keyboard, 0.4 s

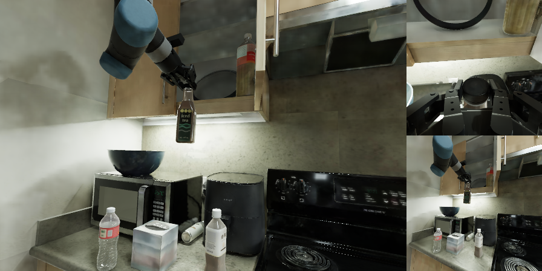R -64 -240 713, 47 38 80, 86 0 -51, 36. Camera 412, 0 -8 100, 100 -3 0

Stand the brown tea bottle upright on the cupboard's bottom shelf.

> a15 r99 w35 q4 x36
